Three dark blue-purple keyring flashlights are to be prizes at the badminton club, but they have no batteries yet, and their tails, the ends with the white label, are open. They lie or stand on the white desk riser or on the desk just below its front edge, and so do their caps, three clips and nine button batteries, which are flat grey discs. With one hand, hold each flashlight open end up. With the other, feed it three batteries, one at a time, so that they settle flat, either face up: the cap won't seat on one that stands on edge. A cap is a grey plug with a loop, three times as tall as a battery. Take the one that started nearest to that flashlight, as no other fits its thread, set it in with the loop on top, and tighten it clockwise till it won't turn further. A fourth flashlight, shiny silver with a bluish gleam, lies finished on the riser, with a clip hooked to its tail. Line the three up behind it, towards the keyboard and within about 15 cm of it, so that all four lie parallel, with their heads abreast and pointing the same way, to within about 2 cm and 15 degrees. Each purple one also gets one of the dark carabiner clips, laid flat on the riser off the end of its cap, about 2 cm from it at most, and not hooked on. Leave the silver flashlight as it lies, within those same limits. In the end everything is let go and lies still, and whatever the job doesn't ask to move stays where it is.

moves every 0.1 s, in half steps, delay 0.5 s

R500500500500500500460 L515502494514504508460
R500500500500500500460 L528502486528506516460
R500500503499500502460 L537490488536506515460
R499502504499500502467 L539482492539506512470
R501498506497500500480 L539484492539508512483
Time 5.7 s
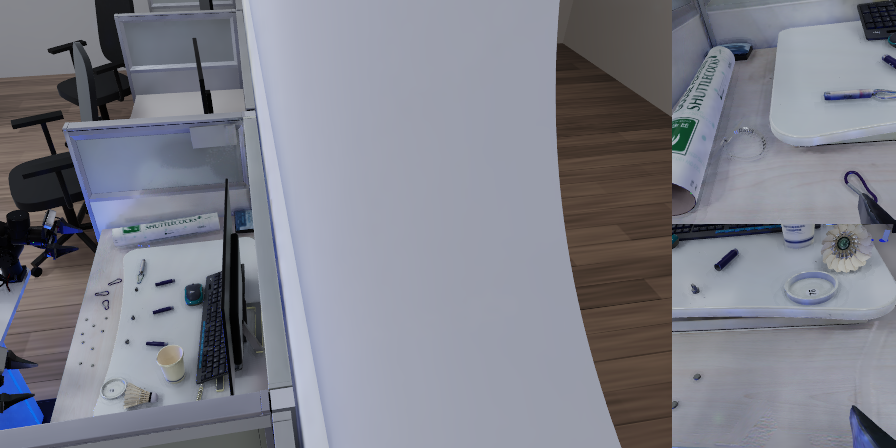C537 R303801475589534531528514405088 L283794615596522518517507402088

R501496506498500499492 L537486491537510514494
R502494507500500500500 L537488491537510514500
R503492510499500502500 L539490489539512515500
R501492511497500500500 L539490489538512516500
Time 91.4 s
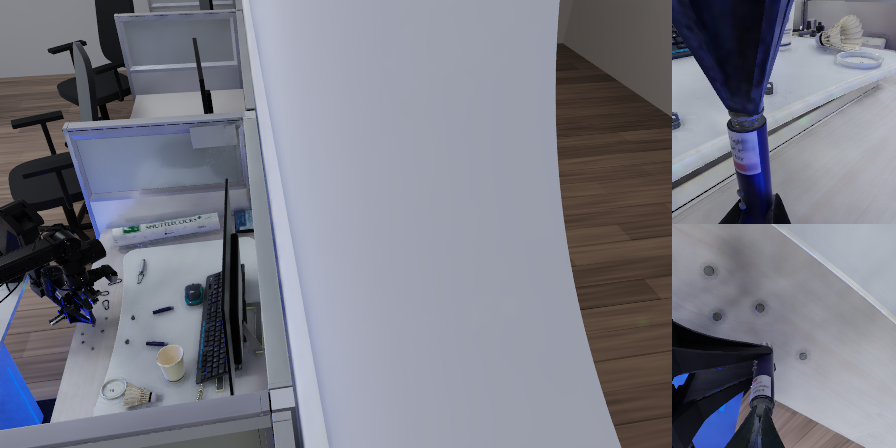C537 R316799537498600500563501423003 L318811537581510442442498419012

R502516497498566503498
R502516497498566503498
R502516497496566502498
R502516497496568502498
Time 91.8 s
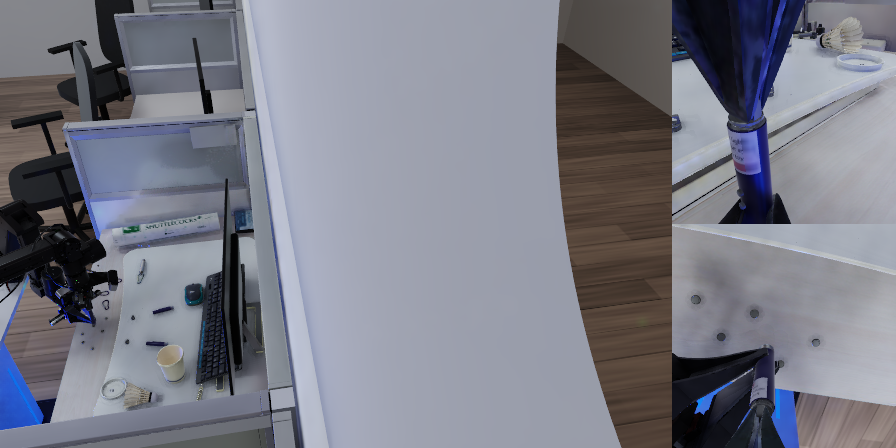C537 R316798537499600501527501404003 L318811537581509442442498418012

R502516497496568502498
R501516496496566502498
R501516496497566500498
R502514497497566500498
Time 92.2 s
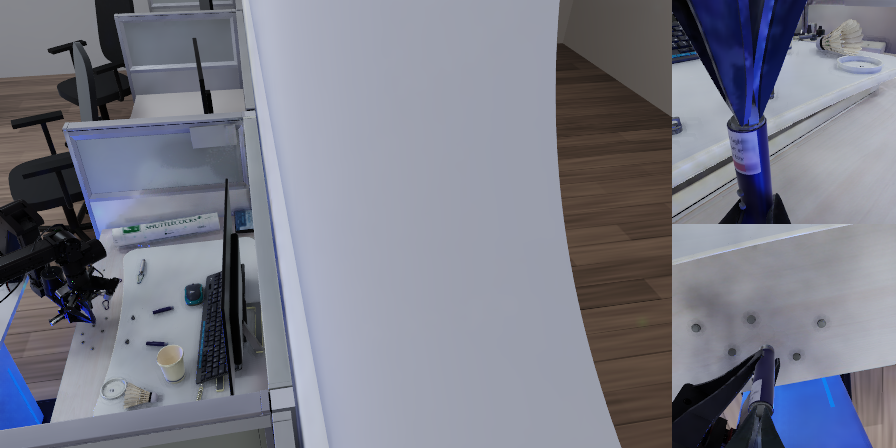C537 R316799537498600501486501401003 L318811537581509442442498418012

R502510497497568500498 L503496500
R502510494496568502498 L503496500
R502510494496566502498 L502496501
R502510494496566502498
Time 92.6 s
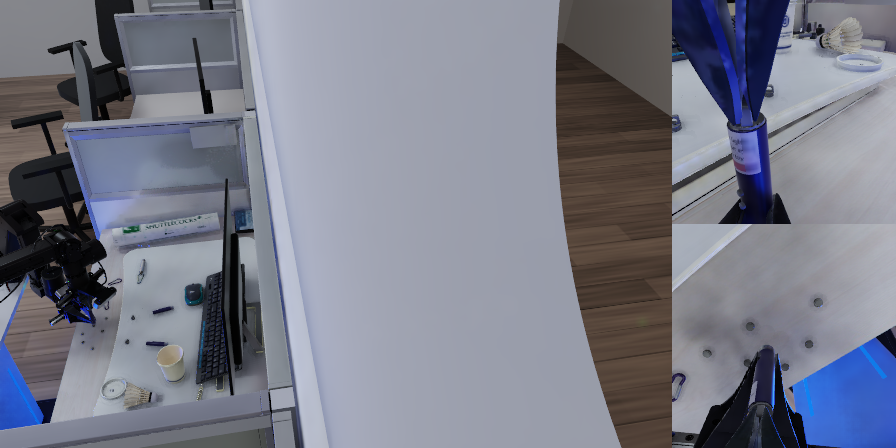C537 R316799537499600501447500415003 L318811537581510442442498419012

R502512494496568502498
R500500500500500500498
R500500500500500500498
hold
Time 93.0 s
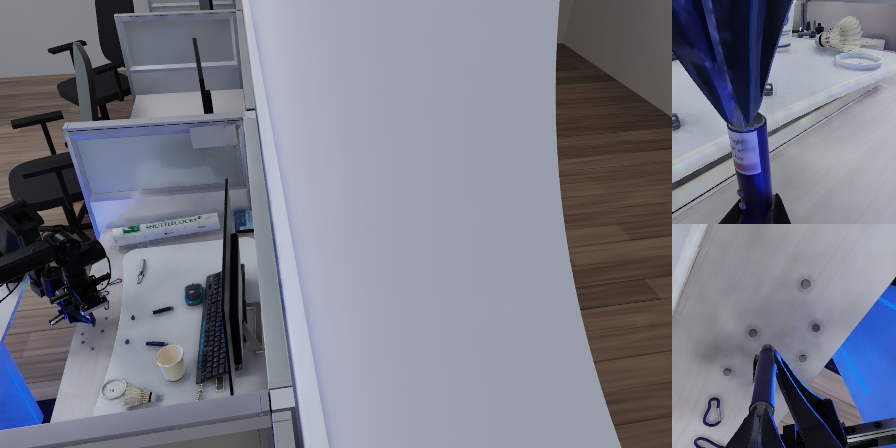C537 R317799537499600502418500443003 L318811537581510442442498419012

R498506496499506502498
R497508498 L500504500
R498508499 L500504500
R500508497 L500504500
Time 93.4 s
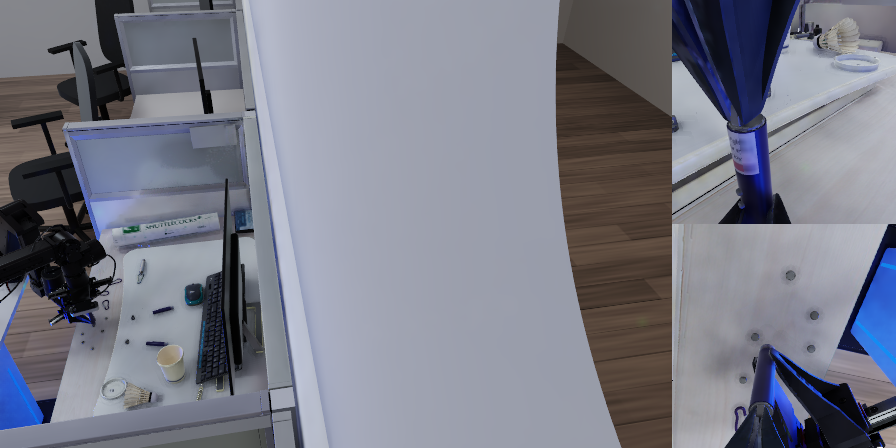C537 R317798537500600502409501458003 L318810537581509442442498419012

R500508497 L500504500
R500506497498514503498 L500504500
R500506497498524503498
R498506499499532502498
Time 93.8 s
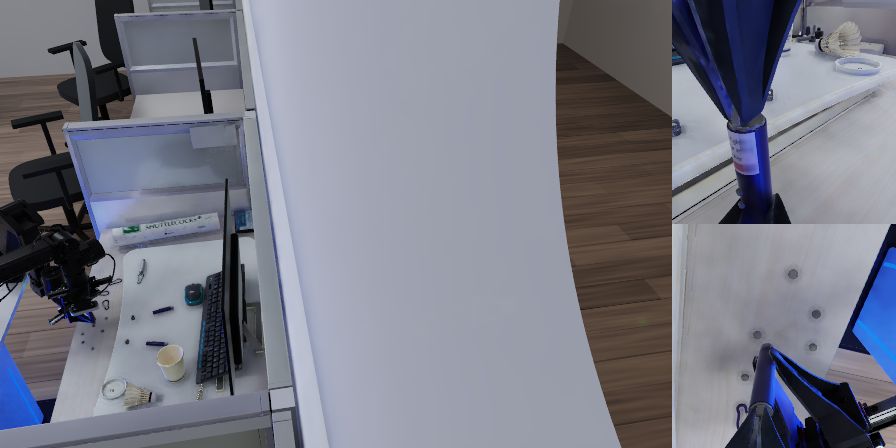C537 R317798537500600502409501459003 L318810537581508442442498419012

R500504500499534502498
R500504500499524502498
R500502500499510502498
hold
hold
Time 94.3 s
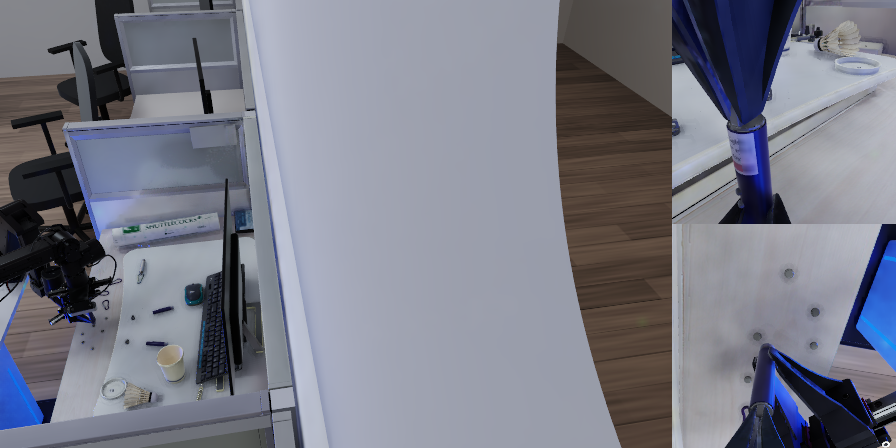C537 R317799537500600502405501469003 L318811537581509441441498419012

R500504500
hold
hold
hold
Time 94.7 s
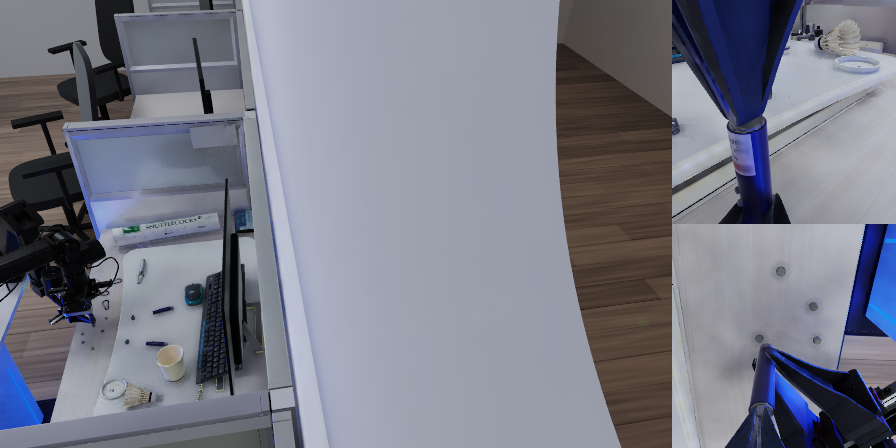C537 R317799537500600501402501478003 L318811537581509442442498419011

R500502500500502500515
R500502500500502500515
R500502500500500500511
R502502497 L496500495
R502502497 L496500495
R502500497 L496498495
R502500497 L496498495
R502484497 L498498496
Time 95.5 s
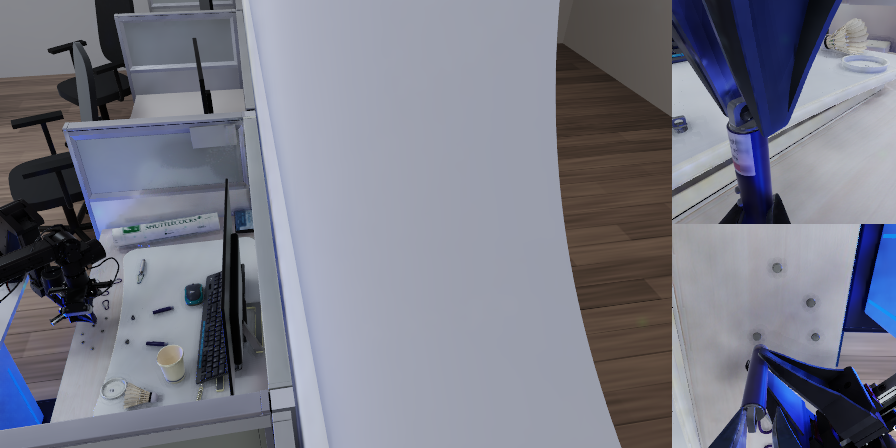C537 R316799537499600502402499480016 L318811538582509443443498418011

R504468498 L498498496
R516470502502484494507
R525480507503468492507 L499512502
R533488510503458490500 L499514502504500505490
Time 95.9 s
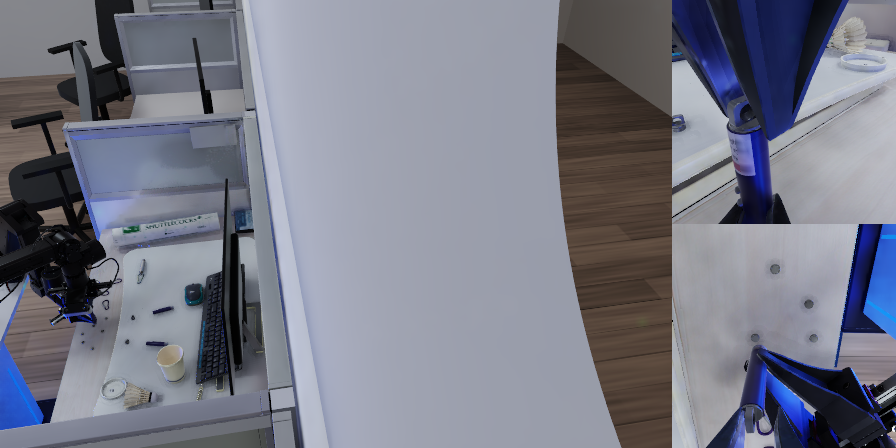C537 R316799537499600501402499480016 L318811538582510443443498418011

R536492510503456490500 L499512502
R537492511503456490500 L499508502
R539494512503456487500 L499504502
R537498511503456487500 L507484518514500508490
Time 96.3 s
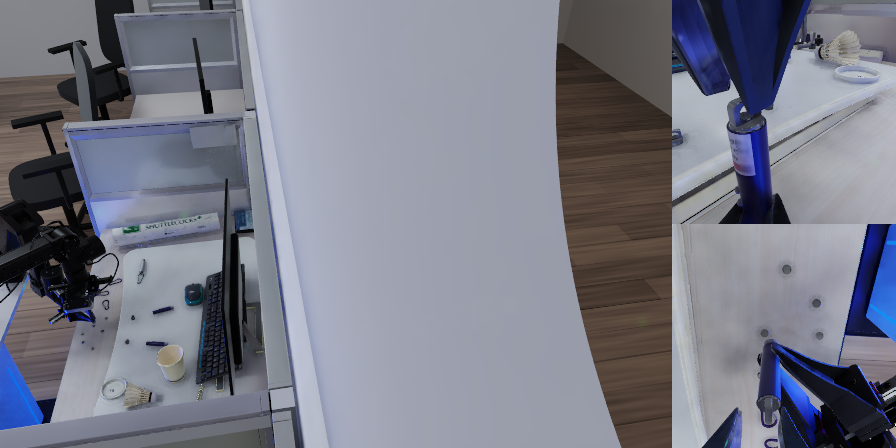C537 R319795537502600501404502471022 L318809537581506442442498419011

R537498514503456487500 L513466533527500513490
R539500515501456486500 L517462543537502518490
R539500512502456484500 L514480544541504522490
R539500512502456484500 L512492547543506523490
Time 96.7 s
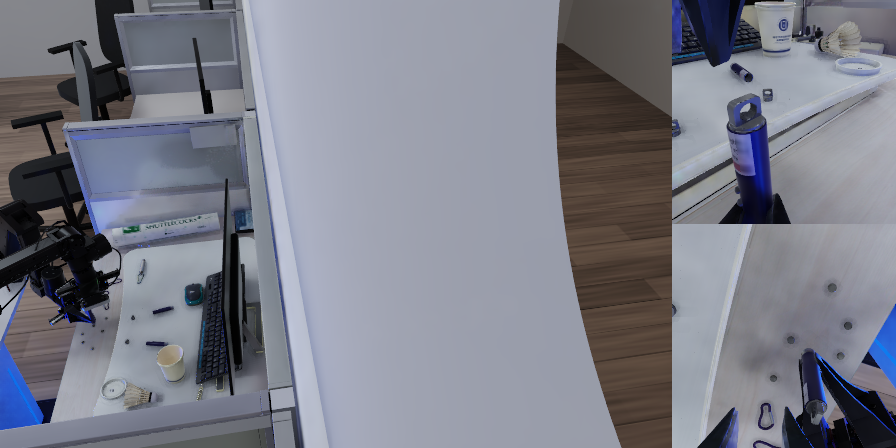C537 R326795539507600503416508447023 L318810537581509442442498419011

R540500513501458483500 L514496551542506524490
R542500514499458484500 L515506557542508524490
R541502516499456484500 L515510559542508524490
R539500515498456483500 L515514559540510523490
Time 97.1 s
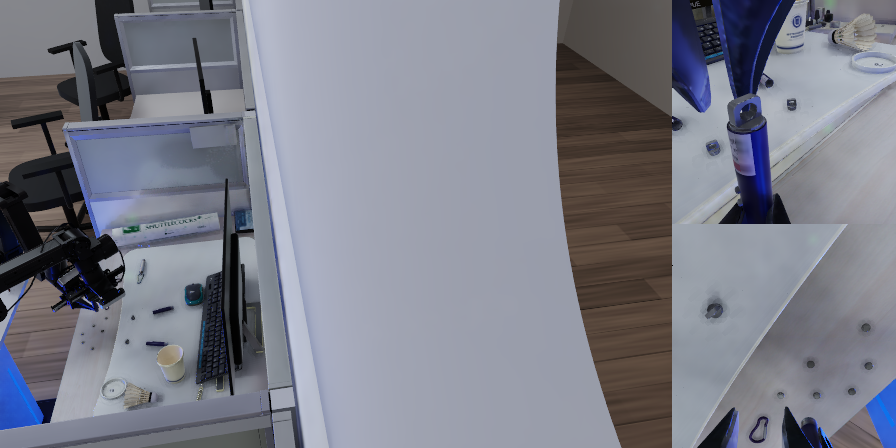C537 R333797540513599505434513426023 L321801544579525445442507419011

R542498514497458480500 L515512559537512524490
R541500516496458482500 L515512559537514524490
R542498517496458482500 L515514559536516525490
R542498514496458482500 L512516560535516527490
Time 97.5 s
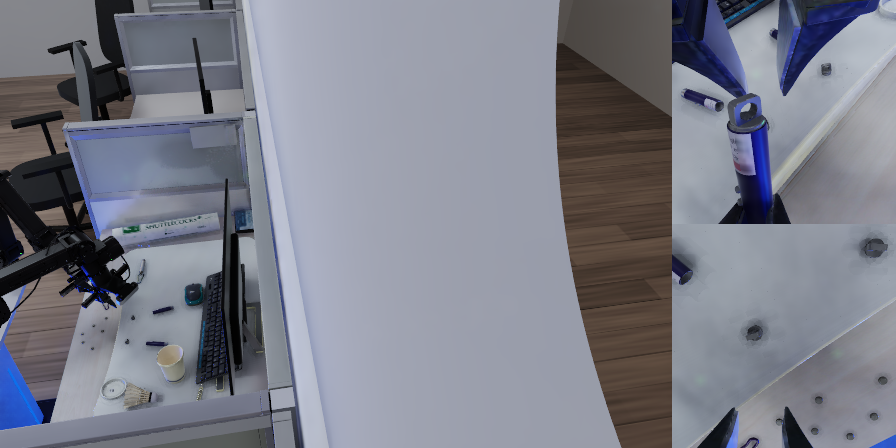C537 R339799541519598508457515411023 L325799555573549452438518424011

R542498514496458482500 L511514559535516527490
R542498517495458481500 L511512559535518527490
R541502516493458480500 L511512561535518527490
R539502518493458480500 L511512564534518528490
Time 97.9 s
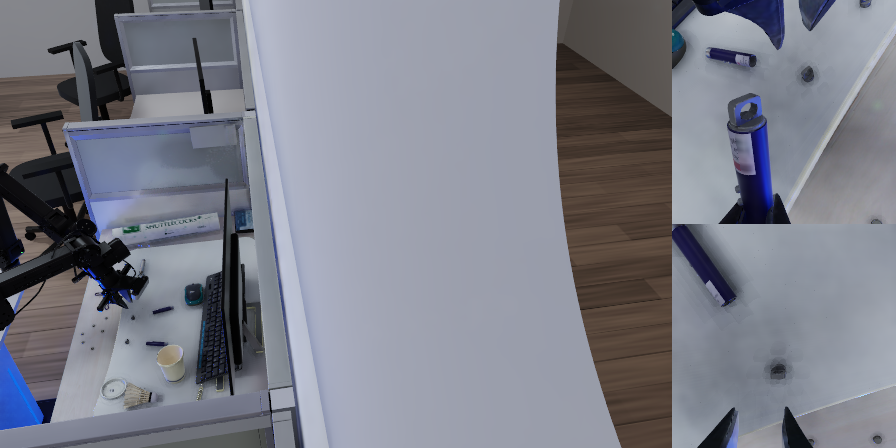C537 R346801543525596509483514402023 L330799566562568461430526433011

R539502518494458478500 L510512566532518530490
R535506517495462481500 L509510564531518529490
R534504518495464481500 L506510565530518530490
R525492517498476486500 L509512564528520532490
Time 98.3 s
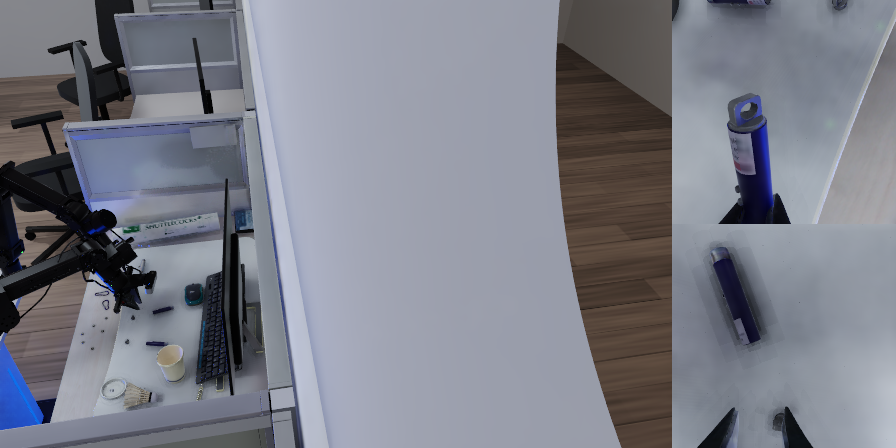C537 R353804544531594511510509401023 L335799577548583471420527446011

R513492513502488491500 L506514565529520535490
R506490509504496495500 L501522561529520535490
R506486509505498496500 L497530556526520535490
R506480509506500495500 L492524537516514525490
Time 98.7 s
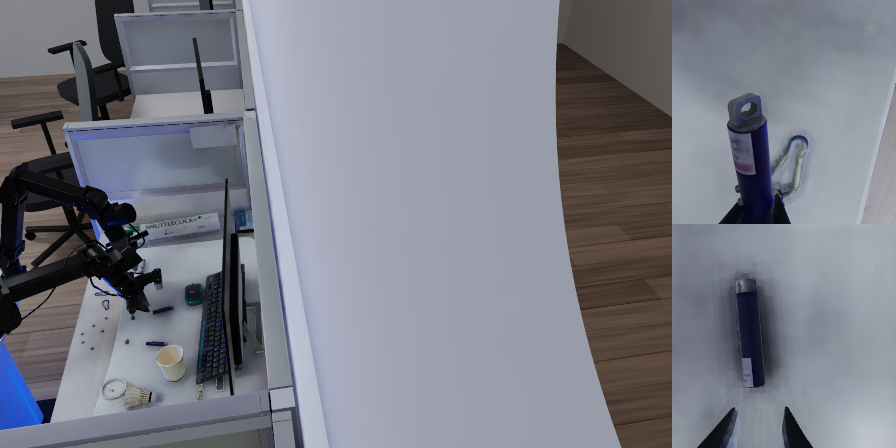C537 R358807545538592514534501406023 L340800589531594484412523459011

R506480509506500495500 L489526527513512523490
R504486508505500496500 L495522524513510520490
R501488506 L495526524513510520490
R499492504 L487520517509508517490
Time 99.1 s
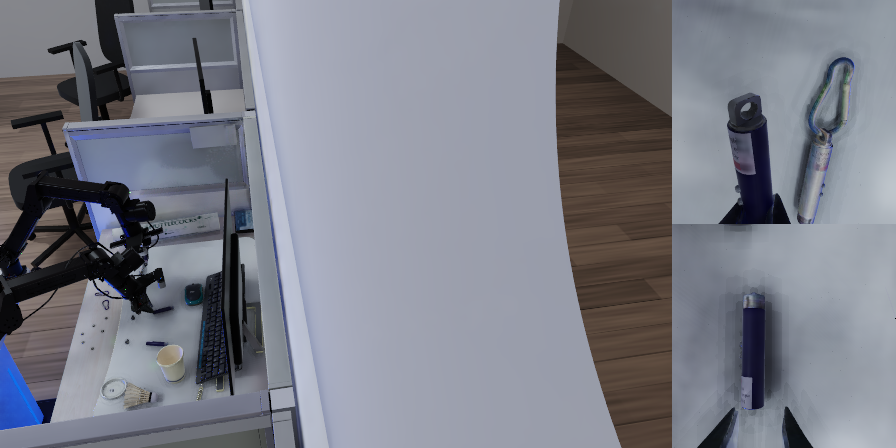C537 R359809545538591514538498408023 L344803600513599498404512473011

R499494504 L487516510503504512490
L489514504501502508490
L490518503501500508490
L492516504501500508490
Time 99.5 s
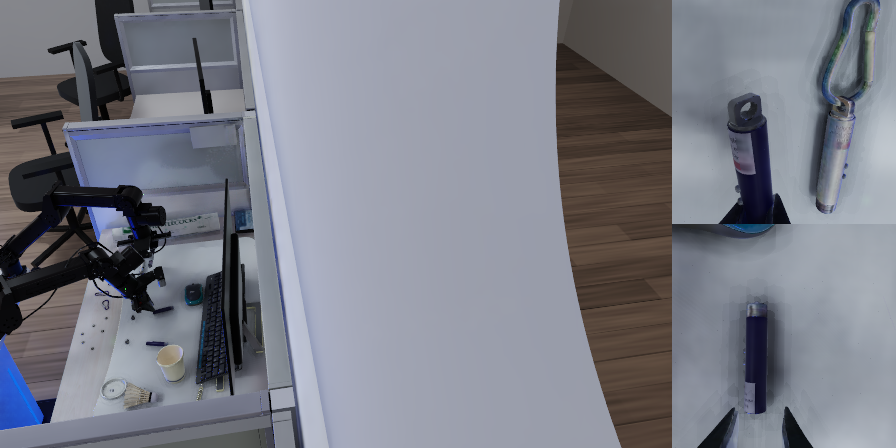C537 R360807546540591515538499408023 L345808604503600505402504480011

L492518504501500506490
L490516503
L493508502
L496502502
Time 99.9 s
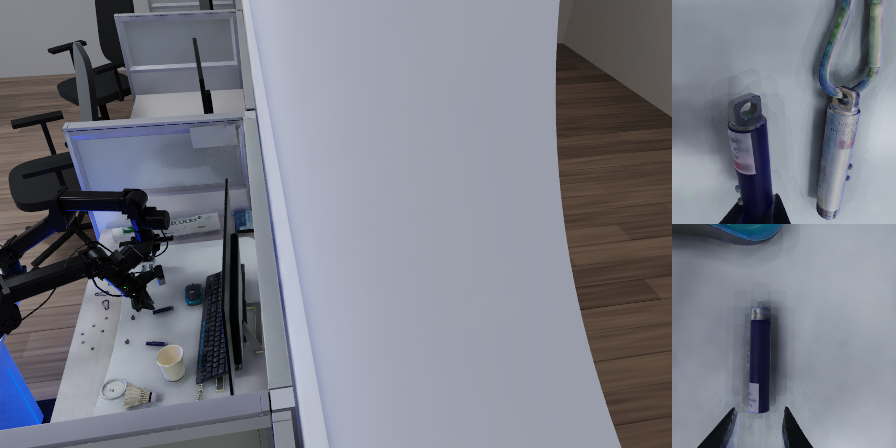C537 R360806546540590516539499408023 L344810605499600506402500481011

L496502502
L495500504
L495500504
L495500504
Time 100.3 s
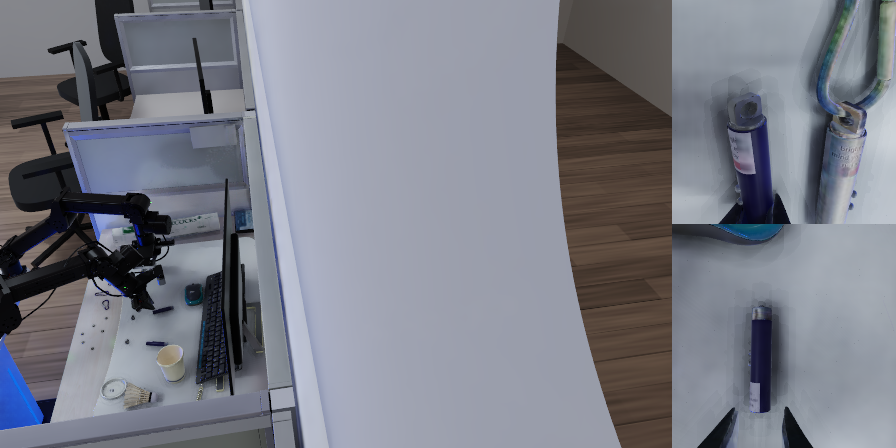C537 R360806546540590516538500408023 L344814605497600507402498481011

L496500502
L496500502
L496500502
L496500502
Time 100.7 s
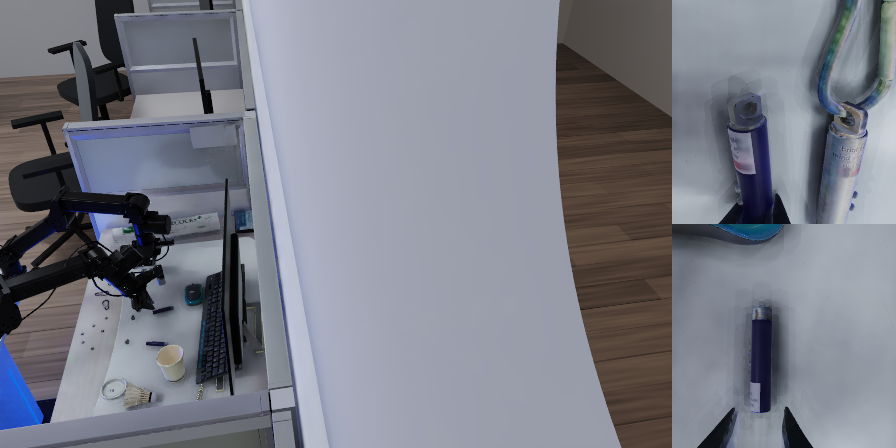C537 R360806547540590516538500408023 L344814605498600507402499481011

hold
hold
hold
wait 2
L500500500500500500514
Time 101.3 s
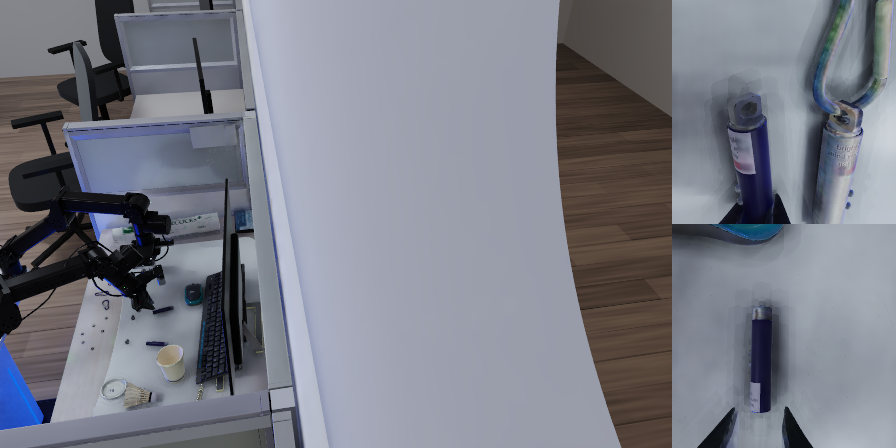C537 R360806547540590516538500408023 L343814605497600507402498481011

L500500500500500500512
L500500500500500500508
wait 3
R512520507500502500500 L501482498
R524540511500506500500 L501464496
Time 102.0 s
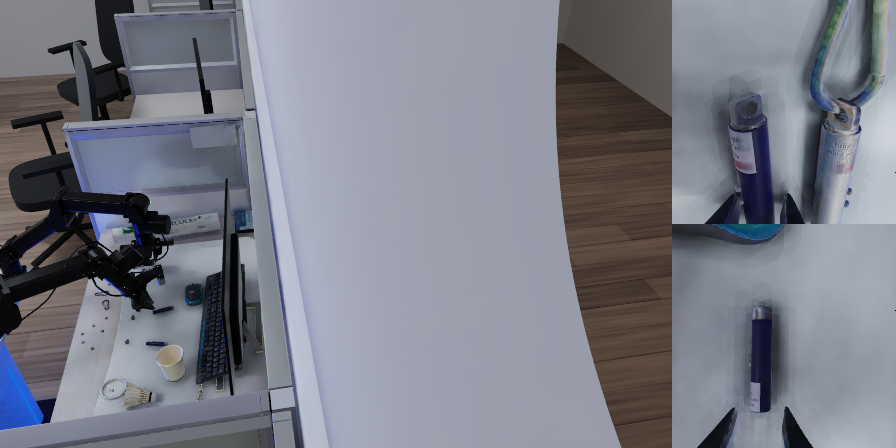C537 R360806547540590516538500408023 L343814605497600507402498481022

R521548509 L488448496500516497500
R513544500 L478442496499530494500
R510522497 L483430492500538487500
R511512499 L489422489500540480500
R507510498 L486424489499544484500
R505508496 L484424491501544488500
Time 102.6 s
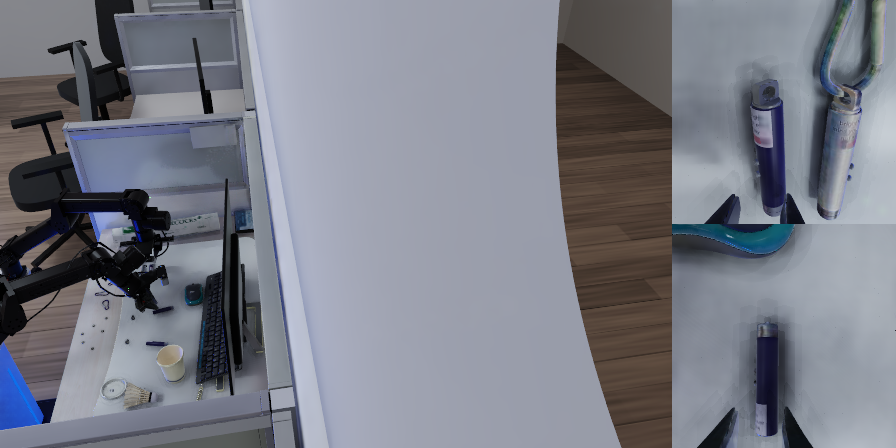C537 R362812549540590516537500407023 L343809605497600507401498484022

R506508495 L468434486501546496500
R504508495 L452440481500546500500
R504508495 L440470477500546503500
R505508496 L433498476501546506500
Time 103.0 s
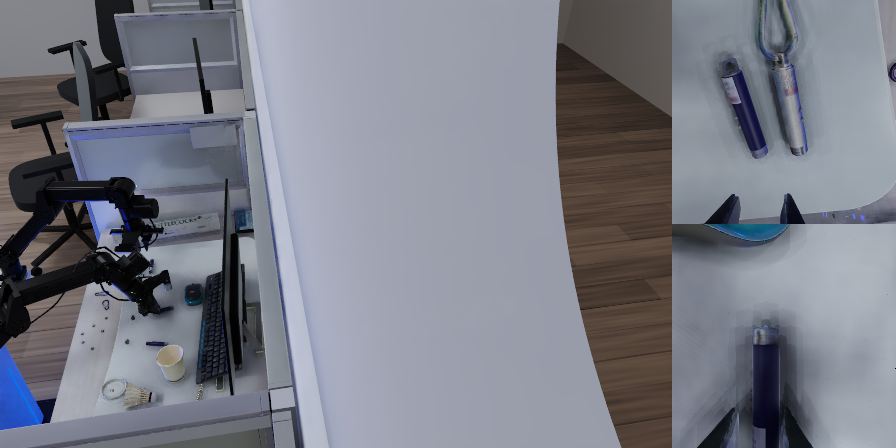C537 R363813549540590516537500407023 L339795604507600506401507509022

R502506494 L450528479498544509500
R502506494 L466546482499542512500
R501506496 L477560487497540513500
R500506497 L481562488497542513500
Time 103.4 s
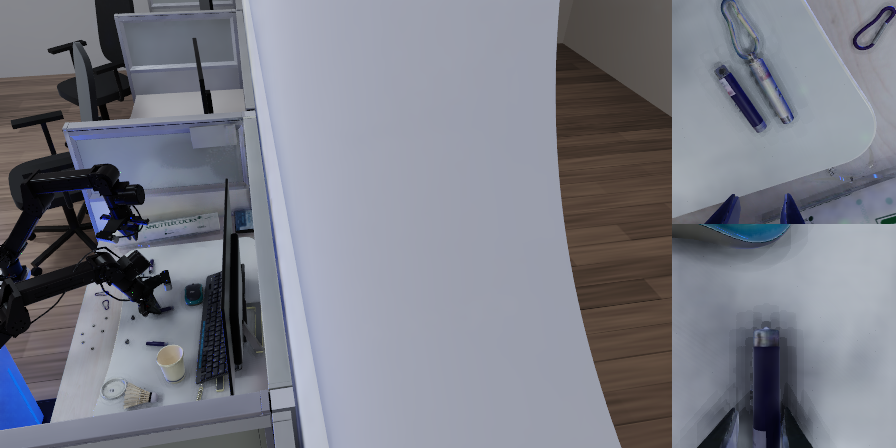C537 R363814549541590516537500407023 L331785602509599505407507536022

R500506497 L483564489497542508500
R500504497 L481568488496544502500
R500504497 L493540490495530496500
R500504497 L497534490494528495500
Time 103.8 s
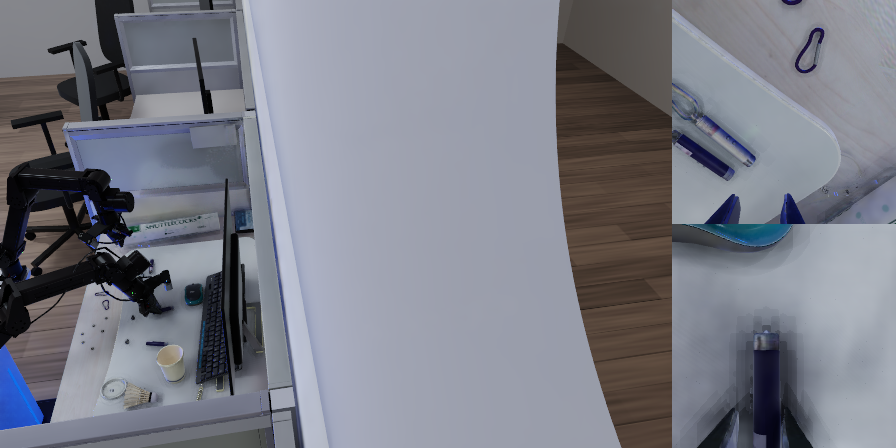C537 R363814549541590516536500407023 L321793599500600504419498559022

R500504497 L493540490495530496500
R500504497 L489542491497528498500
L493534492497524498500
L496526492495520496500
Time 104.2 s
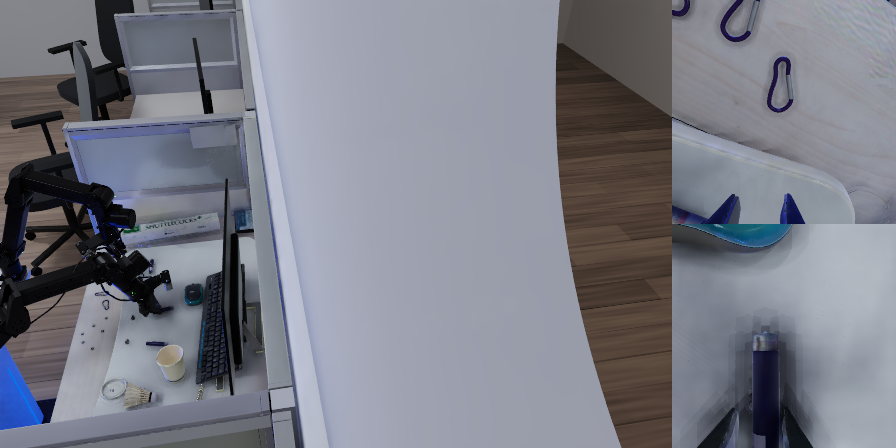C537 R364814549541590516536500407023 L317806599496600503436495577022

L494524491497518498500
L496520492497516498500
L498514493497512498500
L498512493497510498500
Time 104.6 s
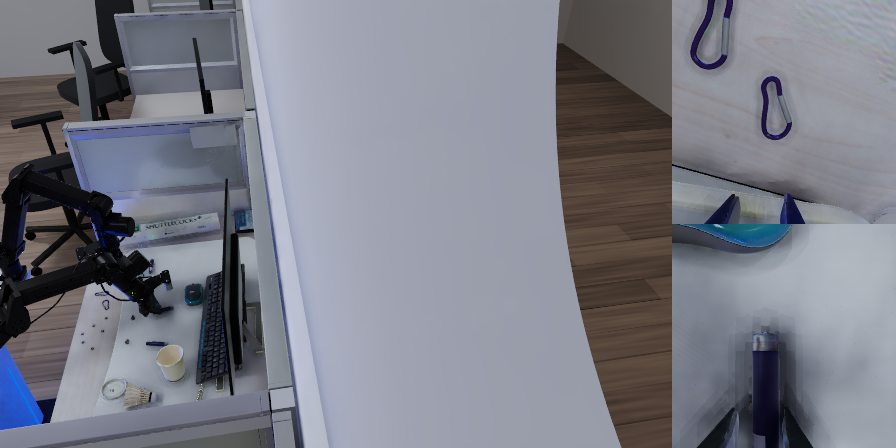C537 R364814549541590516536500407023 L315813598497600502450496586022

L496510495497508498500
L495512494498510499500
L496512495498510499500
L498508493498508499500
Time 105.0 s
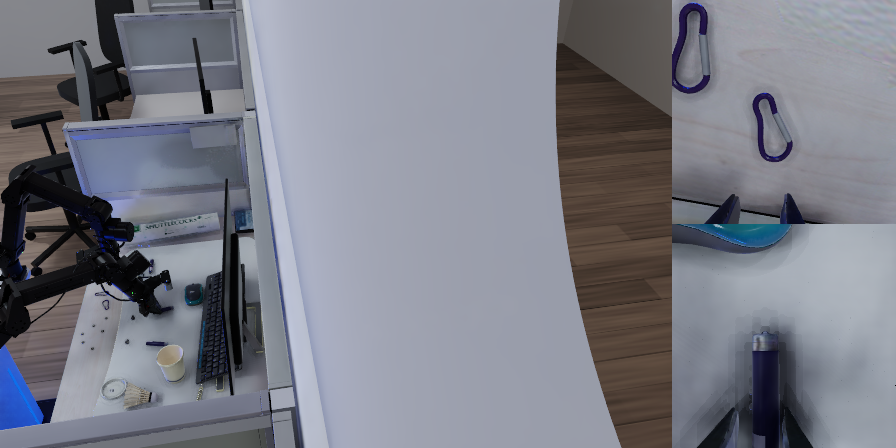C537 R364814549541590516536500407023 L314818597497600501458498591022

L499504494
L498500496
L498500496
L498500496
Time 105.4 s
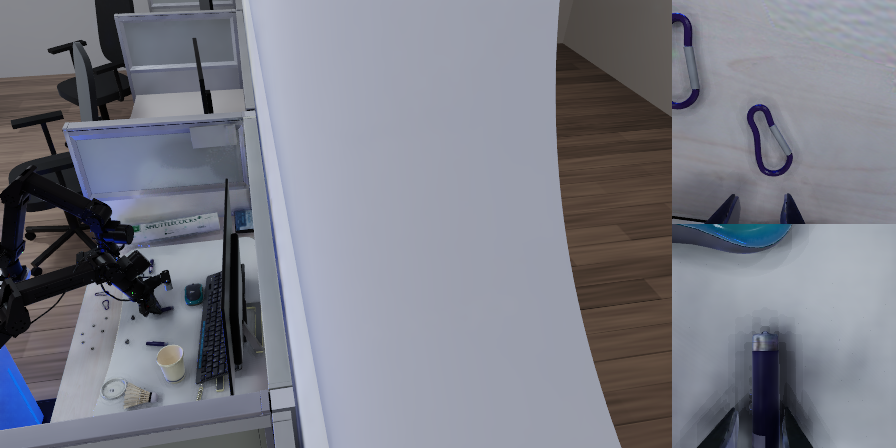C537 R364814549541590516536500407023 L313820597498600501463498593022

L498498496
hold
hold
hold
